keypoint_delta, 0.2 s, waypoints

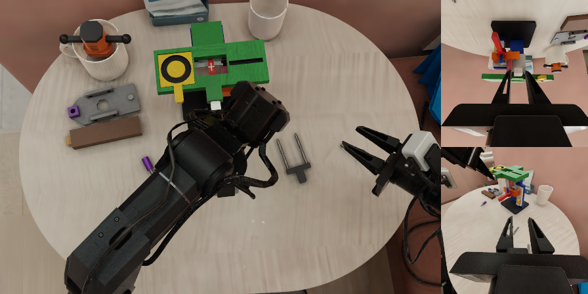R 223 738 210, -76 22 61, 63 3 77, 27. L -7 723 253, -6 78 63, -99 2 -11, 29. Camera 910, 0 97 26, 100 0 0

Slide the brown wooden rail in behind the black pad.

R500500500497500496503500503 L500500498496500500505500500
